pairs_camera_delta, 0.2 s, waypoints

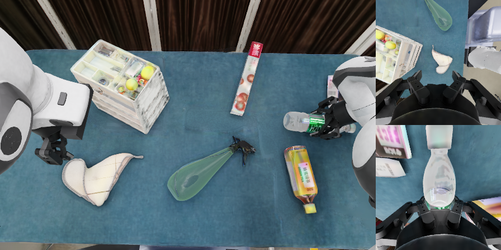R 434 -2 887, -36 29 89, -13 92 -36, 64. L -247 22 557, -2 36 93, -9 93 -36, 85. Camera 855, 1 -36 -93

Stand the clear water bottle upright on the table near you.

R: position x=+1 y=+2 z=+1 rotation rx=+0.2 ry=+0.5 rz=-0.2 grip=-40
